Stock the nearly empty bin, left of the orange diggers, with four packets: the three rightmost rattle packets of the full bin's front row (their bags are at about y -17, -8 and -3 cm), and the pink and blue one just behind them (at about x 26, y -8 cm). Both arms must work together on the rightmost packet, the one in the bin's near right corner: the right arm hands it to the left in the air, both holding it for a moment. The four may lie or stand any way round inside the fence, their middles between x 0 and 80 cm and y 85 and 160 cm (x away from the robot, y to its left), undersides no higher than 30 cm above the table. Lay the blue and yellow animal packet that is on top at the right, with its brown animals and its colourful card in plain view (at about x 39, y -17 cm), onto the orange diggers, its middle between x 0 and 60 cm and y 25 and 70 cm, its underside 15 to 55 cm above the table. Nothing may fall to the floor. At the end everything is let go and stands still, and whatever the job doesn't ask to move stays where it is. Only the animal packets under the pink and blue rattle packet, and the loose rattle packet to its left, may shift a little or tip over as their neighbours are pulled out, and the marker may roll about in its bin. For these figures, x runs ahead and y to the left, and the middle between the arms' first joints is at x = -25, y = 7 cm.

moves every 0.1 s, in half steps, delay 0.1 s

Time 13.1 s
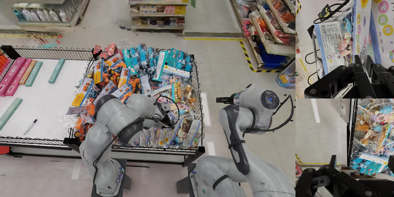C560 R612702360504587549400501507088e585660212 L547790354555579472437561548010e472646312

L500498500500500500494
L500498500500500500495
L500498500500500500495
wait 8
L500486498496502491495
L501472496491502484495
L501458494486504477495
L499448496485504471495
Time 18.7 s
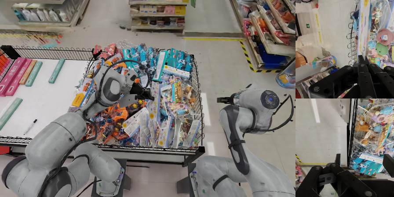C560 R612702360504587549400501507074e585660212 L508702365575566498435574513001e415641257

R493554525488506500500 L408488523504466499499
R489576537484508501500 L412486523504468499499
R486590548480510500500 L410486523504468499499
R486594552478510500500 L410486521504468499499
R486592552478510500500 L412488521504468499499
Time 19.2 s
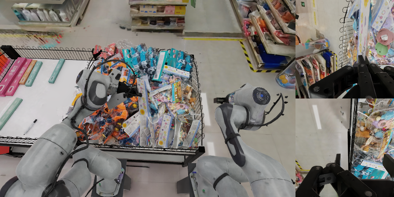C560 R611712364505590542400501509074e586654218 L491698370574566513433574500001e414646245

R488590553478512500500 L411488519504468499499
R488586553480512500500 L411488519502468500499
R488582553480512500500 L413488519502468500499
R488582551480512498500 L413490519502470498499
R488584549480512496500 L413490519504470499499
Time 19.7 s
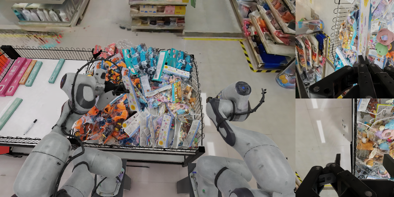C560 R608730371507595530401502514074e587642236 L473695375569567528434574487001e418650237

R491584547481512494500 L413492519504470499499
R492588539483514491500 L411492519504470501499
R493590533484516487500 L410492521504470501499
R495590527485516485500 L412492521504470501499
R491590515487516481500 L409492525504470501499
